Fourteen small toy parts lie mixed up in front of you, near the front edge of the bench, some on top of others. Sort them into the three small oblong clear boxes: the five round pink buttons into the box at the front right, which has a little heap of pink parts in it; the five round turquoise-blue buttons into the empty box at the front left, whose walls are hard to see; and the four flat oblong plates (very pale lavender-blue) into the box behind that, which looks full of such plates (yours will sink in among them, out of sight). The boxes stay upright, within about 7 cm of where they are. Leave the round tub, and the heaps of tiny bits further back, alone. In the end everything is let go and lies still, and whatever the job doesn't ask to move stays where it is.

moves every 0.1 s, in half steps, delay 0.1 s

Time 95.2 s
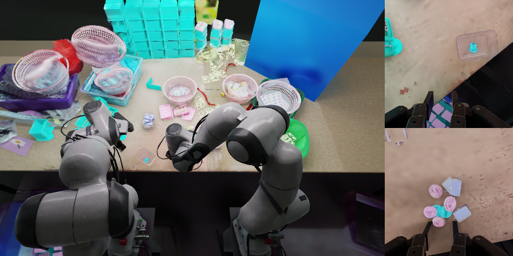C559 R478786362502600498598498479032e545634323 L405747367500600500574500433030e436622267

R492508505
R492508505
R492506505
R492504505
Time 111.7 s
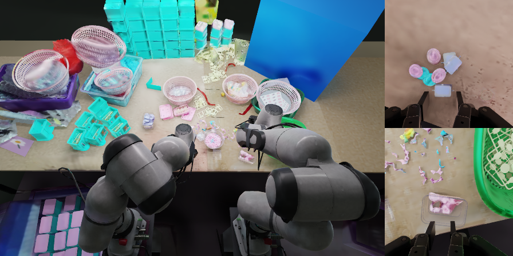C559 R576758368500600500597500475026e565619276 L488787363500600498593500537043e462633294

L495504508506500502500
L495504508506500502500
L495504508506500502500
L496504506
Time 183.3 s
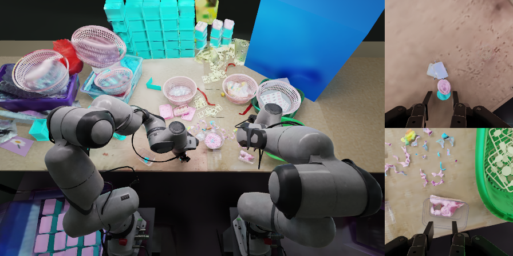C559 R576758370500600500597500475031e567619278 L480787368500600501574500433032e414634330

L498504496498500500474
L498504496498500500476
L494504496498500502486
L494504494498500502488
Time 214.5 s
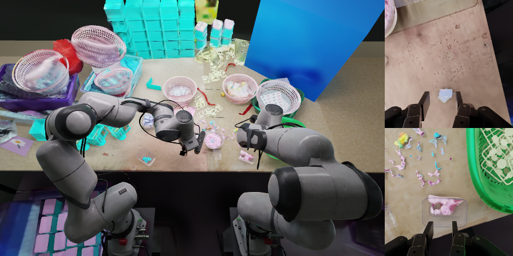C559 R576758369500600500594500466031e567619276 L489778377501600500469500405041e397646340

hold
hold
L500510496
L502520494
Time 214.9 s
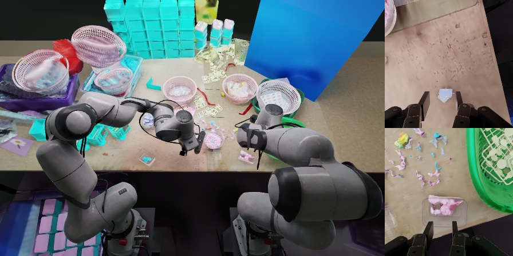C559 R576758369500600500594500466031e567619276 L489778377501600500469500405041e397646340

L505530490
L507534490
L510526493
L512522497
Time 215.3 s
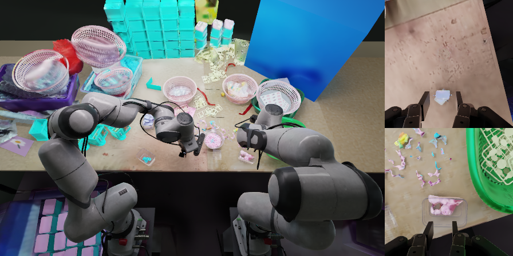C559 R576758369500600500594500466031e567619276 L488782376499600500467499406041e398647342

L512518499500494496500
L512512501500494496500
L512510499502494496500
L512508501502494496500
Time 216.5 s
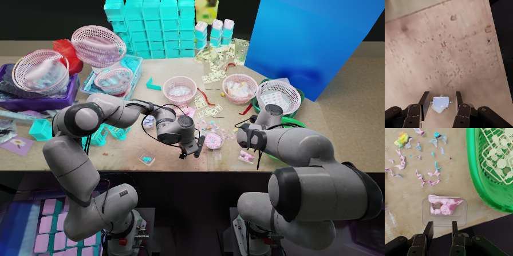C559 R576758369500600500594500466031e567619276 L488787376498600499467499406041e399650345

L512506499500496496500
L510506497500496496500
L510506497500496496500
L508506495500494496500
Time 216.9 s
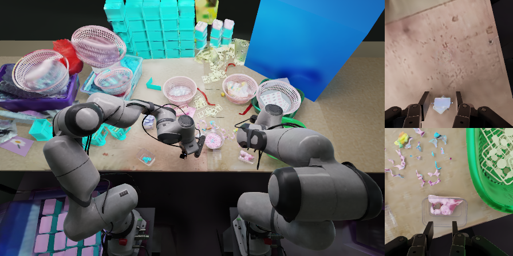C559 R576758369500600500594500466031e567619276 L489787376498600499467499406041e399651345

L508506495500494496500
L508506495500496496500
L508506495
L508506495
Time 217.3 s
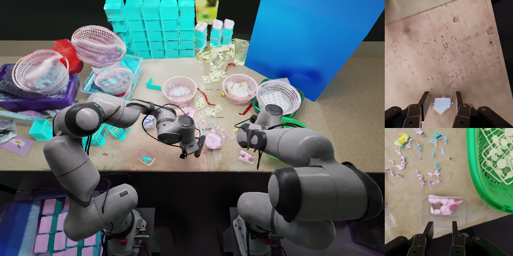C559 R576758369500600500594500466031e567619276 L489787376498600500468499405041e399651345

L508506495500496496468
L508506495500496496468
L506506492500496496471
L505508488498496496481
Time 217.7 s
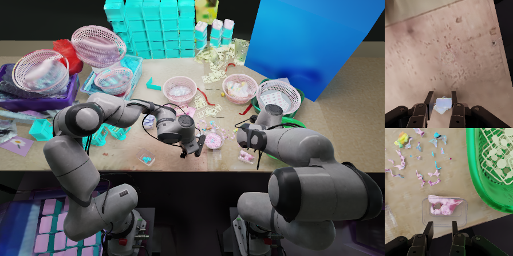C559 R576758369500600500594500466031e567619276 L489787377499600500468500405029e400651345

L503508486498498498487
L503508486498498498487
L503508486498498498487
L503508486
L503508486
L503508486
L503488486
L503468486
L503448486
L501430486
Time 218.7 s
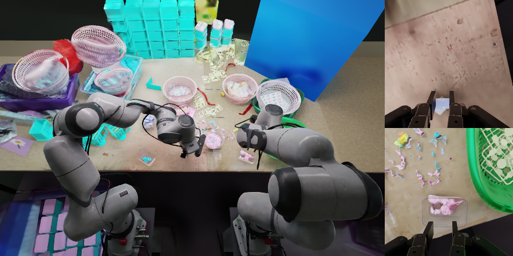C559 R576758369500600500594500466031e567619276 L490786377500600500469500405022e399650345

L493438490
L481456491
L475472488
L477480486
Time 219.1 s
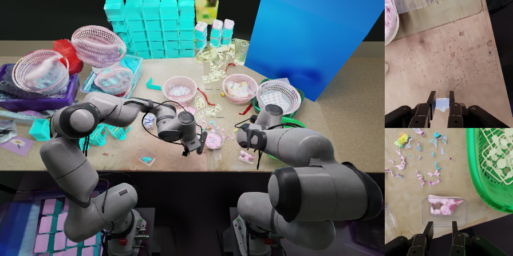C559 R576758369500600500594500466031e567619276 L492780377502600500470501405022e398648343

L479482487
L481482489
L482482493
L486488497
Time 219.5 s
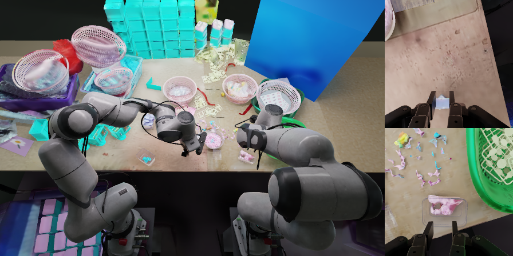C559 R576758369500600500594500466031e567619276 L491779376501600499469500405022e397647342

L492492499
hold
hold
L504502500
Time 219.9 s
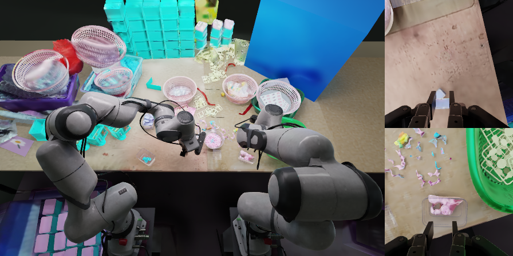C559 R576758369500600500594500466031e567619276 L489778375499600500469500405022e398645340

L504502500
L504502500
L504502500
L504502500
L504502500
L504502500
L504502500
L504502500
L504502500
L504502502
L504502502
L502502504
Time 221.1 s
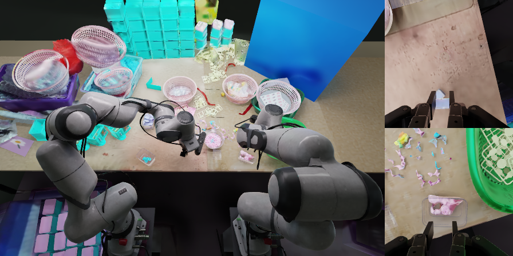C559 R576758369500600500594500466031e567619276 L490778375500600500469500405022e398645340

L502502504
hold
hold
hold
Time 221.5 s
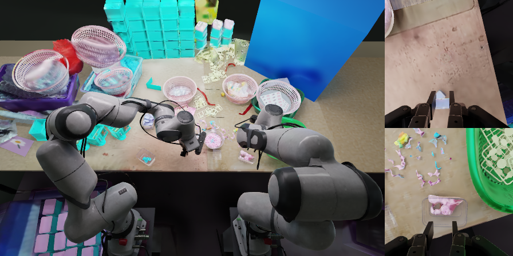C559 R576758369500600500594500466031e567619276 L490778375500600499469500405022e397645340

hold
L485496513
L472492526500498500490
L453486545500496500490
L436480558500494500490
L432478560500494500490
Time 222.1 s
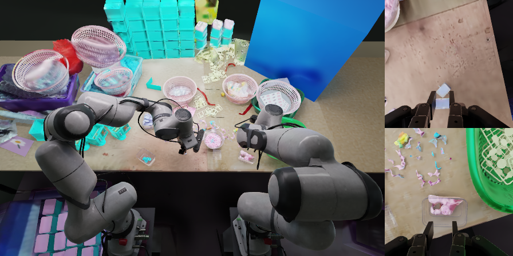C559 R576758369500600500594500466031e567619276 L486777380500600500470500405022e395645339

L430476558500494500490
L432472556500494500490
L432470556498494500490e476484470
L434470558498494500490e480484473
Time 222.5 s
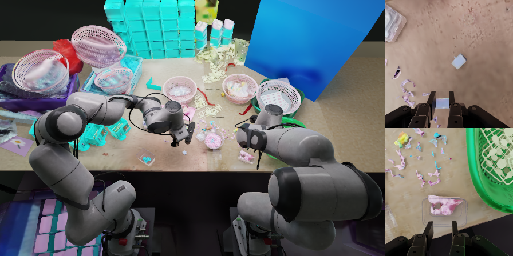C559 R576758369500600500594500466031e567619276 L475776390500600500474500404022e390645337

L430470560500494500490
L428472562502494502490
L426474561502494502490
L424474559500494504490
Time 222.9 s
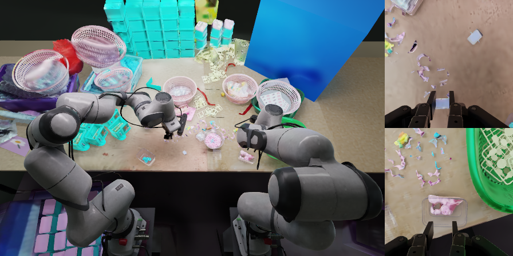C559 R576758369500600500594500466031e567619276 L467773399502600500477500403022e386645335

L426476561500494504490
L426478561500494502490
L428478562498494500490e495494490
L428480562498494500490e496498494
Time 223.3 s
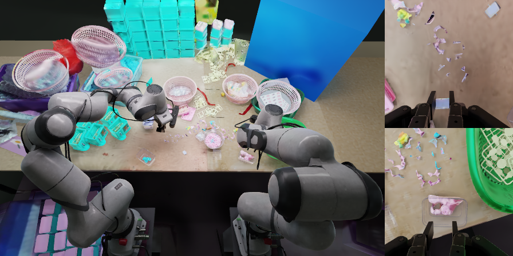C559 R576758369500600500594500466031e567619276 L454770410500600501480501402022e382646333

L428484564498494500490
L428486564500494502490
L430488564498494502490
L432494562498494500490
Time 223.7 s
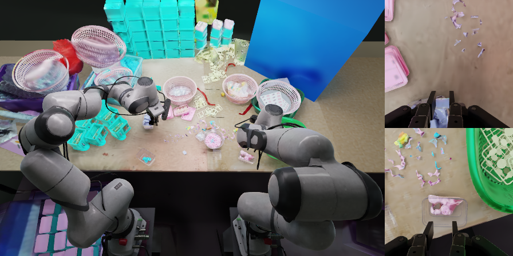C559 R576758369500600500594500466031e567619276 L445768419500600501483501402022e381646333

L436502562498494498490
L453506547
L472526530e499522520
L489538517e504522524
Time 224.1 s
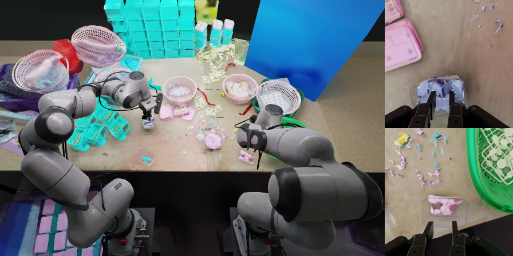C559 R576758369500600500594500466031e567619276 L433768429500600501486501401022e379649334

L499544512
L505536512
L507530512
L505526514
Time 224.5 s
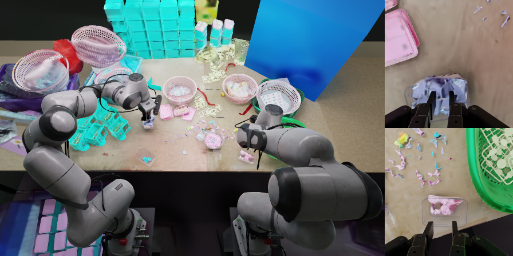C559 R576758369500600500594500466031e567619276 L431774429500600498487498401022e379653337

L503522514
L501522514
L501520514
L501520514
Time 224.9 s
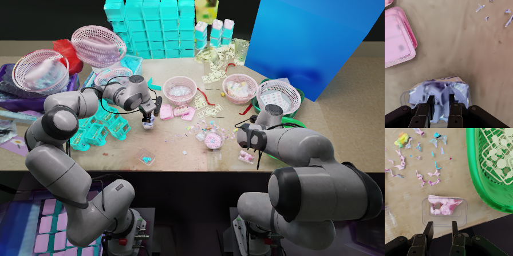C559 R576758369500600500594500466031e567619276 L432777429501600497486497401022e379654338

L503520514
L503514514
L503510512
L503504512506500502514
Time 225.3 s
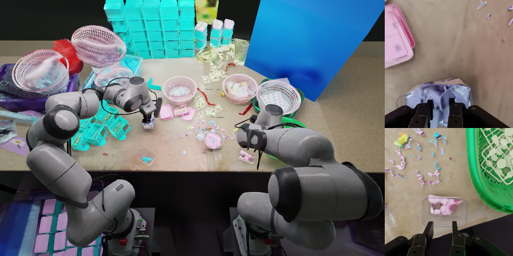C559 R576758369500600500594500466031e567619276 L432780429501600497486497401022e379656339

L501502514506500502514
L501500514506500502514
L501500512506500502506
L501502510
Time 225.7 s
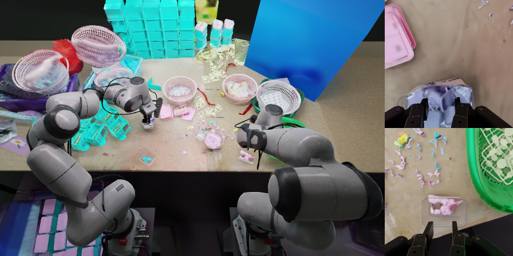C559 R576758369500600500594500466031e567619276 L432780429501600498485498401036e379656340

L502502506
hold
hold
hold
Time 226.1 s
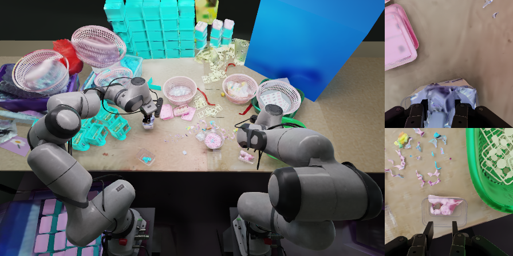C559 R576758369500600500594500466031e567619276 L432781431500600500485500401036e379656340

hold
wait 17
L498474498
L498450498
L505424492500494500500
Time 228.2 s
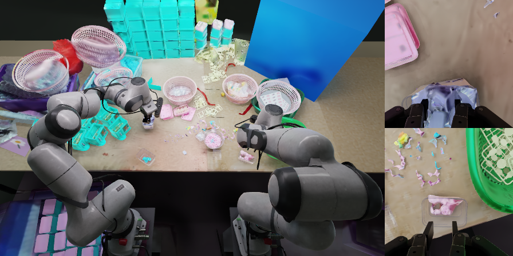C559 R576758369500600500594500466031e567619276 L432780431500600500486500401036e379655340

L513406481498488498500
L531424452494480498500
L547450427494474500500
L547474421492476499500e530446466
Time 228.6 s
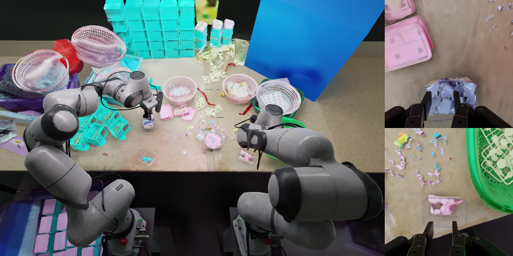C559 R576758369500600500594500466031e567619276 L434770433500600503490503401036e381651337

L554492413492476499500e534450468
L559498416496476498500
L565500416498474498500
L554498431498480498500
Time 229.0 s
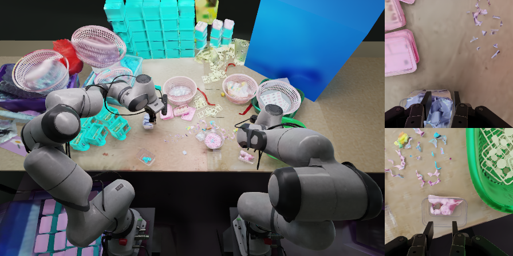C559 R576758369500600500594500466031e567619276 L443768422500600501503501400036e385644333

L556500431498480500500
L558502432498478498500
L569506426498476498500
L556504437498480498500
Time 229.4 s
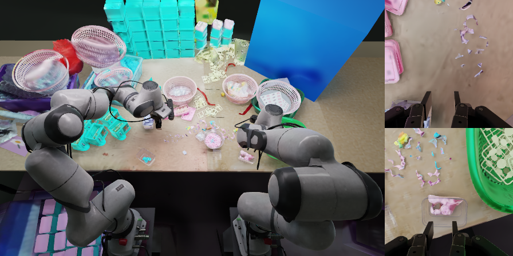C559 R576758369500600500594500466031e567619276 L451770413499600501514501401036e390641332

L558504436498480498500
L560506434498478498500
L569508428498474498500
L556506439498480498500e545476487
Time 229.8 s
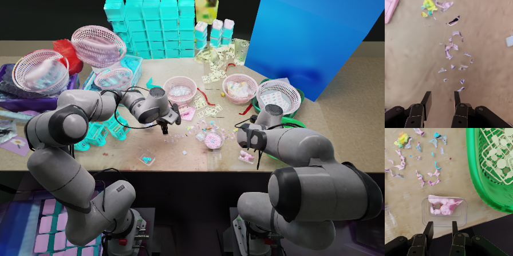C559 R576758369500600500594500466031e567619276 L459772405499600501524501403036e394638331

L558506440498480498500e549474485
L558508440498478498500
L562512432498476500500
L550508443498480500500
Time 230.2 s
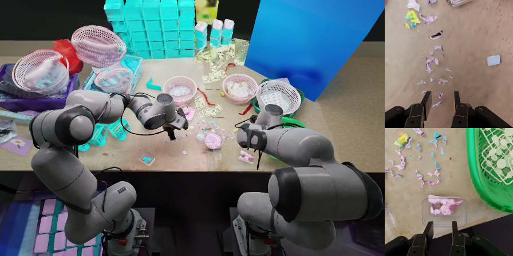C559 R576758369500600500594500466031e567619276 L468774397500600500533500406036e400636330

L552510443498480500500
L549510447500480498500
L549510447500480498500
L547510449498482498500
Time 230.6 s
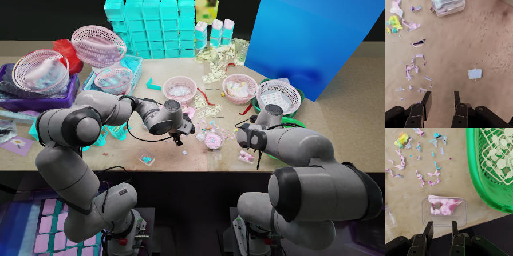C559 R576758369500600500594500466031e567619276 L475775390499600500541501409036e405635330

L539508458498486498500
L532506466498488498500
L526504472498490498500e527492492
L524504473498492498500e523492491
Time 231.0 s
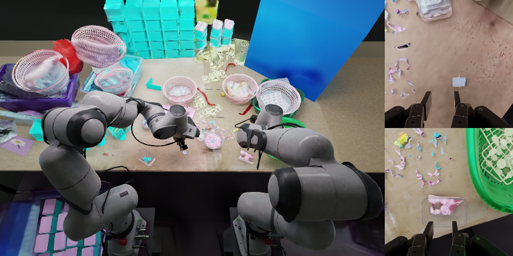C559 R576758369500600500594500466031e567619276 L481777384499600501548501412036e409634330

L522502475498494498500
L522502475498494498500
L520502475498494498500
L520502475498494498500
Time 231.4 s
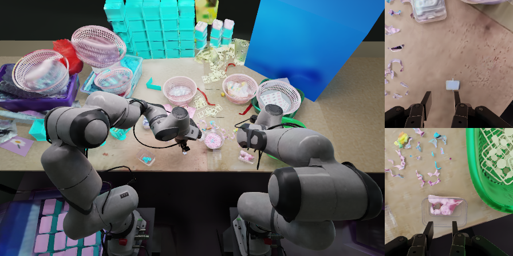C559 R576758369500600500594500466031e567619276 L483778382499600501550501414036e411634330

L517502479
L513500483
L509500485
L507500486
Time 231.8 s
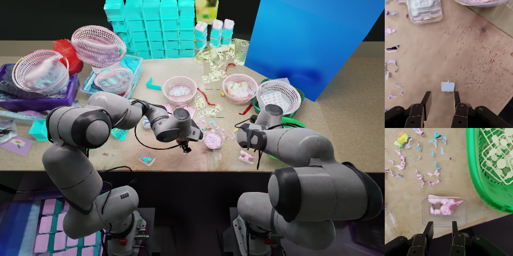C559 R576758369500600500594500466031e567619276 L485778380499600501552501414036e412634330

L507500488
L507498488
L507498488
L505498492
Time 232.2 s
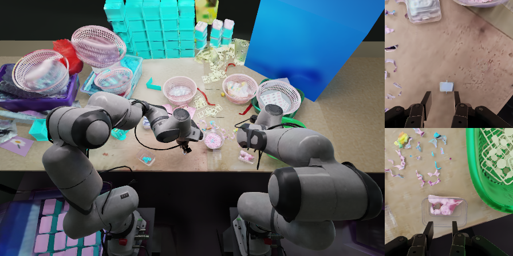C559 R576758369500600500594500466031e567619276 L485778380500600500553500415036e412634330

L502498494
hold
hold
hold
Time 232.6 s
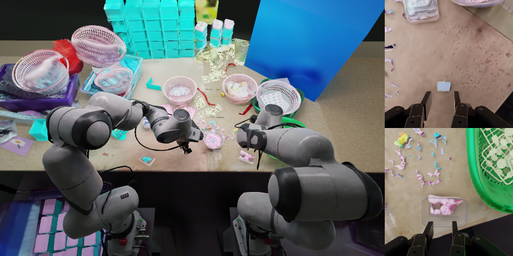C559 R576758369500600500594500466031e567619276 L485778379500600500553500415036e413633329

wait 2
L504510500
L506522502
L508532503
L508540505
L508536506
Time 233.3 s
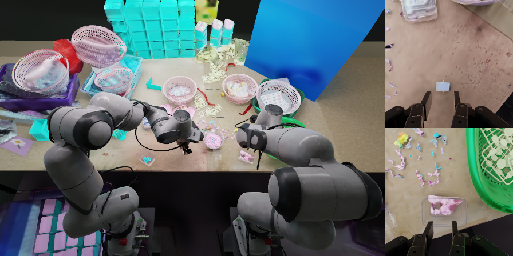C559 R576758369500600500594500466031e567619276 L485779378500600500552500415036e414634330

L510534507
L509532511
L509528511
L509526511
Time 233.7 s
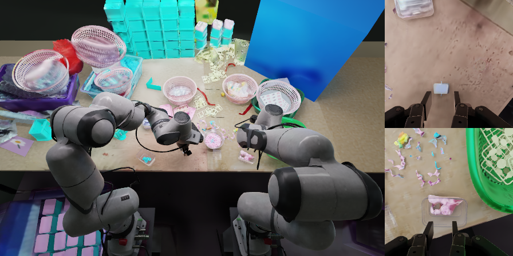C559 R576758369500600500594500466031e567619276 L485782378500600500552500414036e415635332

L509526511
L509524511
L509524511
L507522510
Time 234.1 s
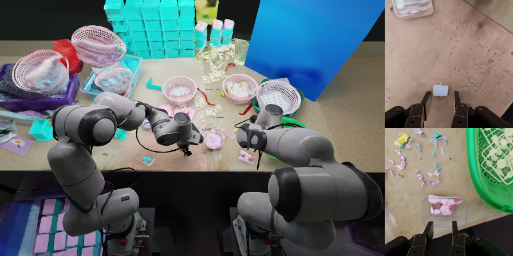C559 R576758369500600500594500466031e567619276 L485784378500600500552500414036e415636333

L507522510
L507522510
L507520510
L509520511
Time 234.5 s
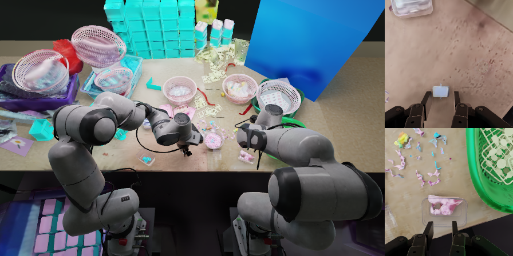C559 R576758369500600500594500466031e567619276 L485785378500600500552500414036e415637334

L509522511
L507520510
L507520510
L507518510
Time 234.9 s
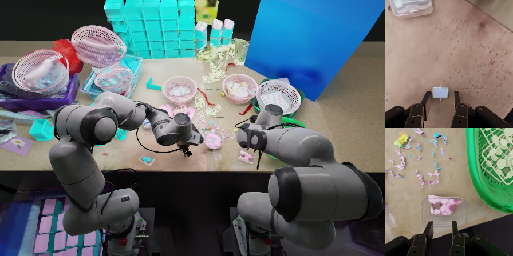C559 R576758369500600500594500466031e567619276 L486785378500600500552500414036e415637334

L507516510
L507516508
L507516508
L508516506
L506512504
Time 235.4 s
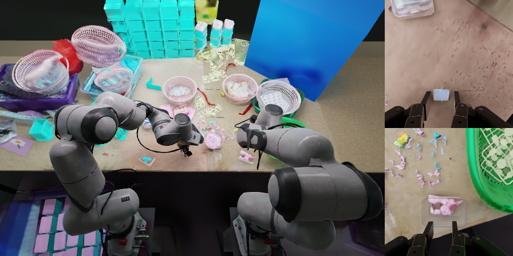C559 R576758369500600500594500466031e567619276 L486786378500600500552500415036e415638335

L504506504
hold
L498504498
L496504496
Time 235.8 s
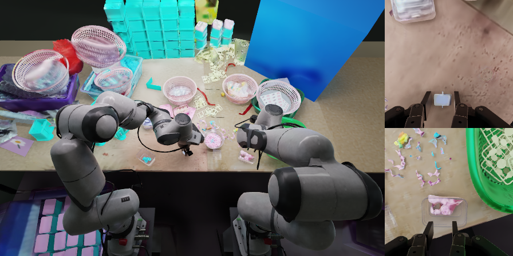C559 R576758369500600500594500466031e567619276 L487787379501600501553500415036e415639337

L496504496
L496504496498500502474
L496504496498500502474
L496504494498500502477
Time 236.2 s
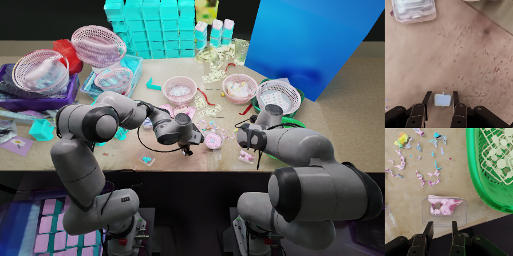C559 R576758369500600500594500466031e567619276 L487787380501600501553500415034e415639337

L495506492498500502486
L495506492498500502486
L495506492498500502486
L495506492
L495506492
L495506492
L495506492
L495486492
L495468492
L484446503498502502490
L471426512498504502490
L446426533500510504490
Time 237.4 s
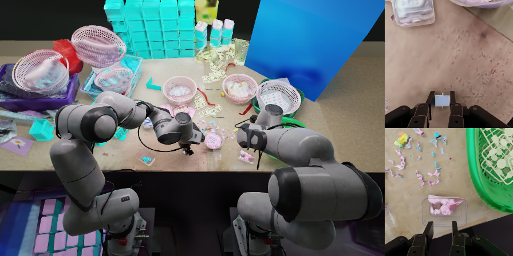C559 R576758369500600500594500466031e567619276 L488786380502600500553499415025e414639337

L423434549502514506490
L417446549502514506490
L417456549500516504490
L419460549498516504490
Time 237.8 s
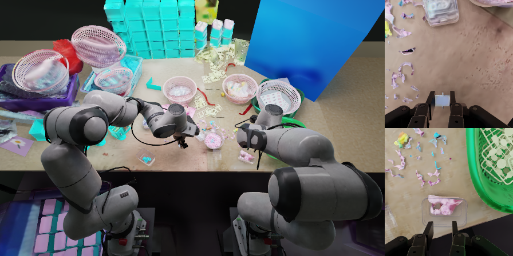C559 R576758369500600500594500466031e567619276 L480778388502600501549500413025e408636332

L421460549498518504490e482480467
L423460551498518504490e484482469
L422460553498518504490
L422460553498516506490
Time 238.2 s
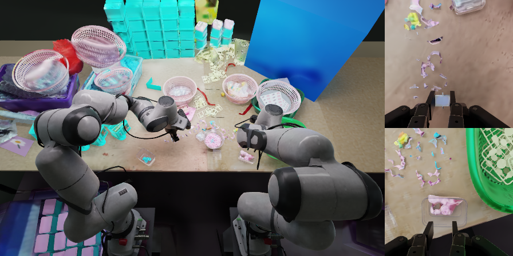C559 R576758369500600500594500466031e567619276 L469775397502600501543500410025e403636331

L420462553498516504490
L422462553498518504490
L424464553496518502490
L426468553496518502490
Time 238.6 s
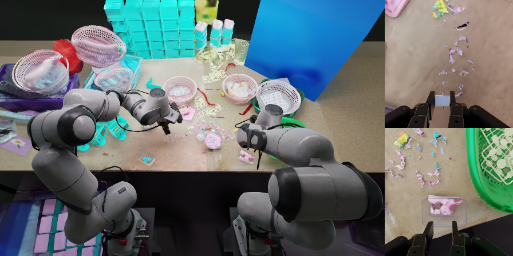C559 R576758369500600500594500466031e567619276 L458772407500600502536502407025e399636330

L428472554494516500490
L430474554494516498490
L430478556494516498490e478512505
L430482558494518498490e479514509
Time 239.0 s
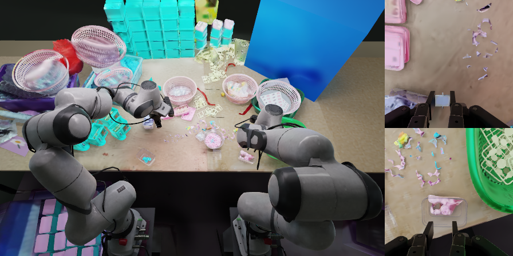C559 R576758369500600500594500466031e567619276 L446769417499600502530502405025e395637330

L432484556494518498490
L434488556494516498490
L440492554494514498490
L457492539496512498490
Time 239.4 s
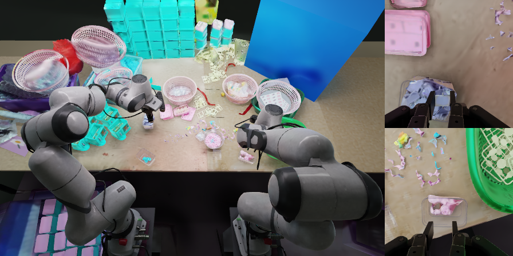C559 R576758369500600500594500466031e567619276 L436769425499600502525502403025e392640332

L474510524496508498490
L487524513496508500490
L494530508496508500490
L497522508498508502490
